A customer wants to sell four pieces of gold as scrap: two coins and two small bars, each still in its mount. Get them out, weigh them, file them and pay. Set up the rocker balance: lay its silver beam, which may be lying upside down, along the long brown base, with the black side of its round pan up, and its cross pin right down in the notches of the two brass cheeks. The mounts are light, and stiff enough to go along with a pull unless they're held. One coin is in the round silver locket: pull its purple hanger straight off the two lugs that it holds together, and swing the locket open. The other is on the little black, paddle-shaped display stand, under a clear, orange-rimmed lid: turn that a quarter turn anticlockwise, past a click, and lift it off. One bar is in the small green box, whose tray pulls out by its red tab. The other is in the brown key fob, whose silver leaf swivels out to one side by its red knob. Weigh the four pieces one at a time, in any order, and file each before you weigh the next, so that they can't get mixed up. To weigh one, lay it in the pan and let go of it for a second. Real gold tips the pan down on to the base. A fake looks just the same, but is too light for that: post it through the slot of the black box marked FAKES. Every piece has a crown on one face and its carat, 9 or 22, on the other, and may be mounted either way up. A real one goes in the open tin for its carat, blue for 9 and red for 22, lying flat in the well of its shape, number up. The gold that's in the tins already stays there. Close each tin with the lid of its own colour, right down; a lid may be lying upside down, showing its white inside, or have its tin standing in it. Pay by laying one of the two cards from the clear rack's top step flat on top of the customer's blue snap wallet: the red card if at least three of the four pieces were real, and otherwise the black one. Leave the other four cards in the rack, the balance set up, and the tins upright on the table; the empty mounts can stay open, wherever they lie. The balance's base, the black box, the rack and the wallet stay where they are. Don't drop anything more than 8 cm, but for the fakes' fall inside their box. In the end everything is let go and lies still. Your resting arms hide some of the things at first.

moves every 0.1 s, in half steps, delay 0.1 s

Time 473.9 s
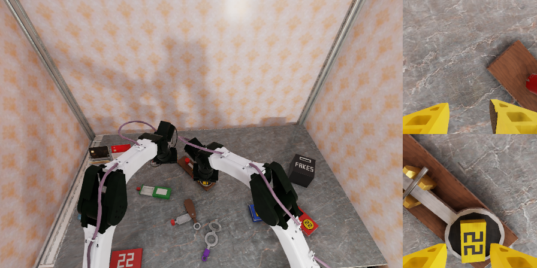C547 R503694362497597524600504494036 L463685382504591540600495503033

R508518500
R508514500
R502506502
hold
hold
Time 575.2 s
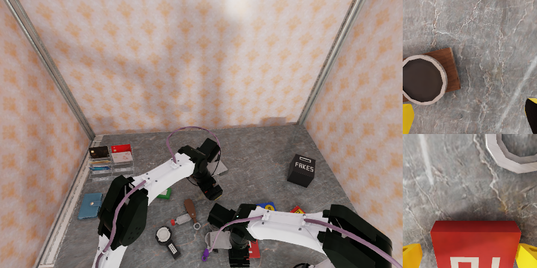C547 R529700296502600499500501600078 L507685349526596515551499414092

R492508510
R494506508
R496504506
R500502506
hold
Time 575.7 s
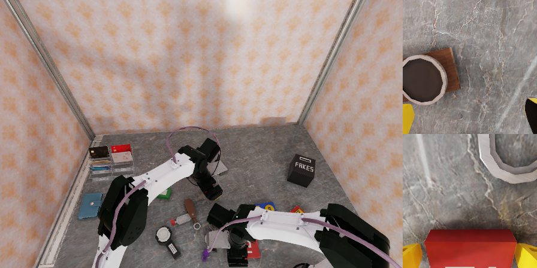C547 R528701296500600500499500600078 L507685349526596515551499414092

hold
hold
hold
R502500500500500498480
R502500500500500498480
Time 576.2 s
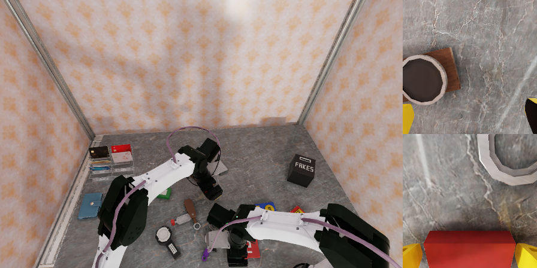C547 R528701297500600500499500600069 L507685349526596515551499414092

R502500500500500498489
R502500500500500500495
R502500498500500500495
R502500498500500500495
R502500498500500500505
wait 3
R502492498
R502486498
R502478500
R502470500
R500460500
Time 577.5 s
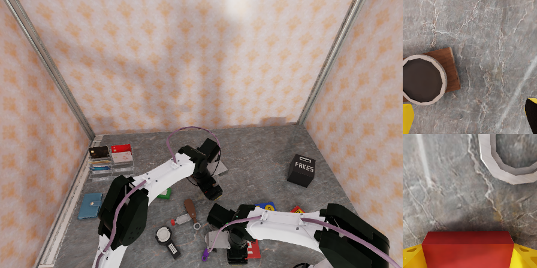C547 R528701296501600500499500600064 L507685349525596515551499414092

R496452502
R496430508
R495410514504500506500
R521412523504512506500
R551422530504526504500
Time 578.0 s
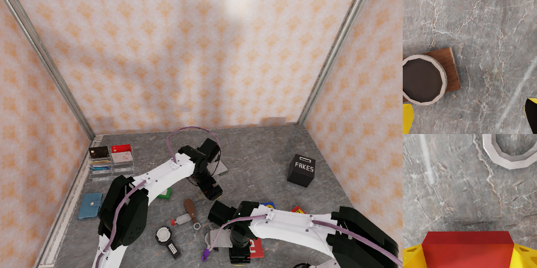C547 R530693297500600500500500600064 L507685349525596515551499414092

R561440525500528500500
R567452523500530500500
R571460525500530500500
R571464527502528500500
R575470524500528500500
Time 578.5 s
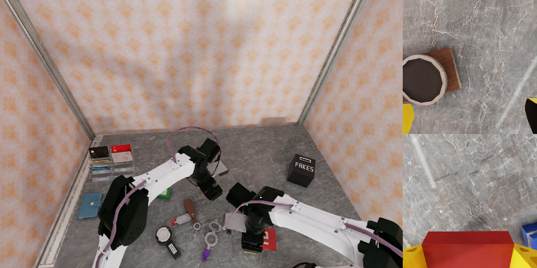C547 R543686304500600501524499597064 L507685349525596515551499414092

R579476522500528500500
R575480520498528500500
R575480518498528500500
R575482520500526500500
R571480519500526500500
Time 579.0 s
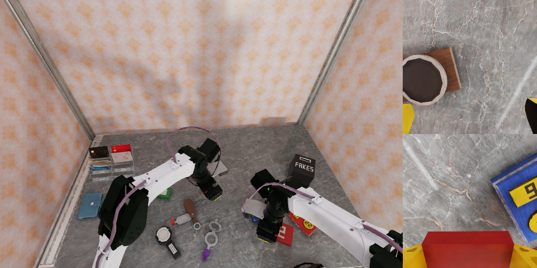C547 R559685310501600499546500589064 L507685349525596515551499414092

R571482523502526500500
R573482526502526500500
R569482529504524500500
R568484533504526502500
R570484541504526502500
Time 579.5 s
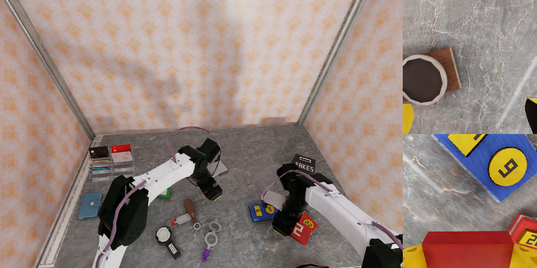C547 R575685313501600498564501577064 L507685349525596515551499414092

R568484545504526500500
R566488549506526500500
R560492549508524500500
R556494549510522500500
R538490544512514499500
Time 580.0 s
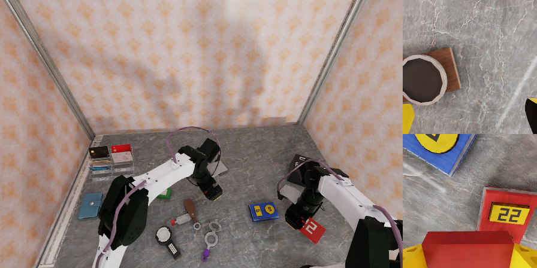C547 R588687317501600494578503562064 L507685349525596515551499414092

R530494543512510499500
R526498541512508499500
R526502539510508498500
R524500537512506499500
R520496535512504499500
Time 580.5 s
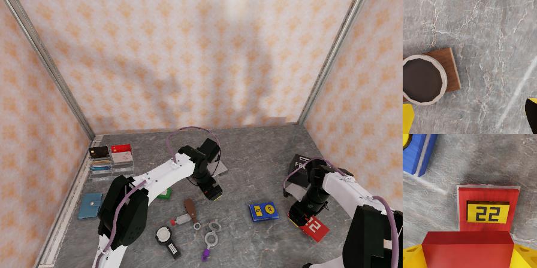C547 R592689320500600495582502557064 L507685349525596515551499414092

R515498531510502498500
R509502526508502498500
R507506524508500500500
R505510520508500500500
R503508516
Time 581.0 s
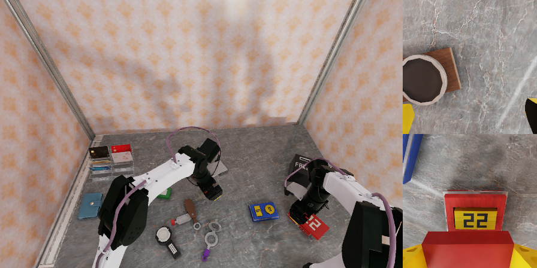C547 R594691322501600498582500557064 L507685349525596515551499414092

R503504512
R503500512
R503498512
R502498510
R502498510
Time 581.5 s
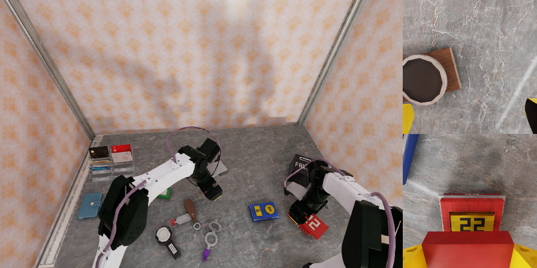C547 R594692322501600499582500557064 L507685349525596515551499414092

R502498510
R500498508
R500496508
R500496508
R500496506
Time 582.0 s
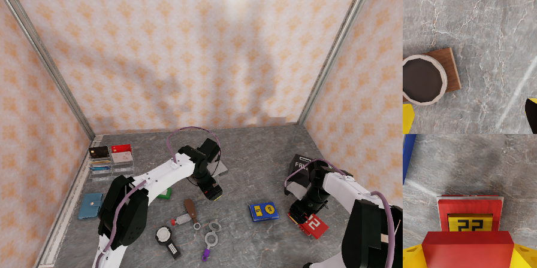C547 R594692323501600499583500557064 L507685349525596515551499414092

R500496506
R502496506
R502496506
R502496506
R502496504
hold
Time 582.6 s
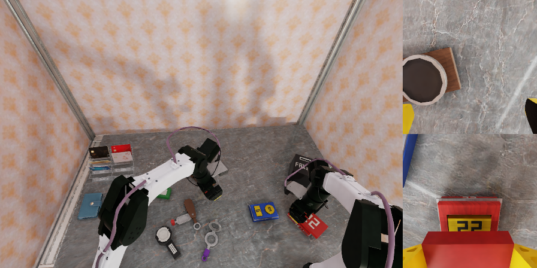C547 R594692324501600500583500557064 L507685349525596515551499414092

hold
hold
R495504512492502504500
R491508520486502505500
R489508516486502505500
R482508503484502507500
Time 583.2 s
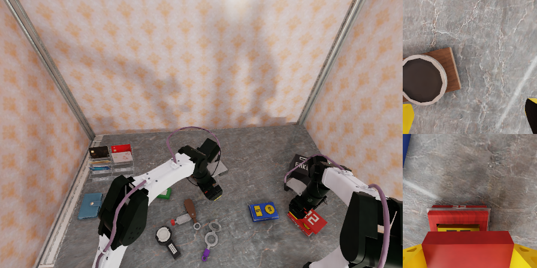C547 R595693329500600498583501556064 L507685349525596515551499414092

R478506495482502509500
R478506497482502507500
R479506489486502505500
R479502481488502503500
R481506477490502504500
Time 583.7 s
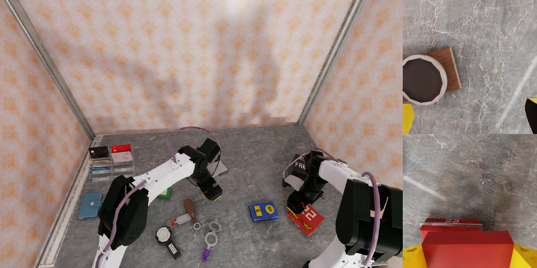C547 R595694331497600494583506556064 L507685349525596515551499414092

R483512479490502504500
R483512479490502504500
R483518479490502504500
R485522479490502502500
R485522479490502502500
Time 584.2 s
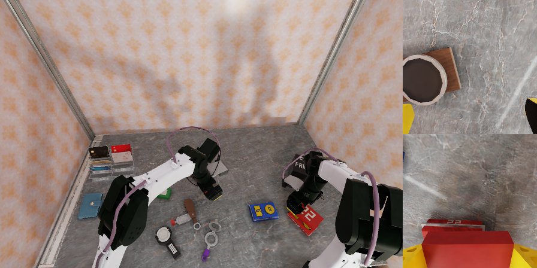C547 R594694331496600493583507556064 L507685349525596515551499414092

R485520479492502502500
R485516479492502502500
R485516479492502502500
R485516477492502502500
R485516477492502502500
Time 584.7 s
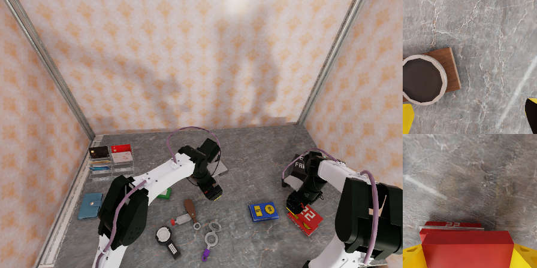C547 R594695331496600493583507556064 L507685349525596515551499414092

R487512481492500502500
R490506490
R496502494
R498502494
R498502494
